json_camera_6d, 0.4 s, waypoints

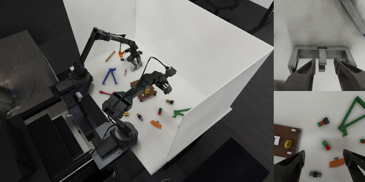R 170 -18 1194, 30 30 90, 63 65 -43, 67. L -1 -235 1632, 18 72 67, 78 -52 35, 31. Camera 1231, 0 -58 -81
{"right": {"position": [0.170, -0.018, 1.194], "rotation": [0.718, -0.696, -0.003, 0.629, 0.650, -0.426], "gripper": 0.067}, "left": {"position": [-0.001, -0.235, 1.632], "rotation": [-0.604, -0.458, 0.653, 0.776, -0.523, 0.352], "gripper": 0.031}}

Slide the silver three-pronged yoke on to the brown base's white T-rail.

{"right": {"position": [0.170, -0.018, 1.194], "rotation": [0.718, -0.697, -0.002, 0.630, 0.650, -0.426], "gripper": 0.067}, "left": {"position": [-0.001, -0.223, 1.640], "rotation": [-0.595, -0.464, 0.656, 0.787, -0.504, 0.356], "gripper": 0.030}}
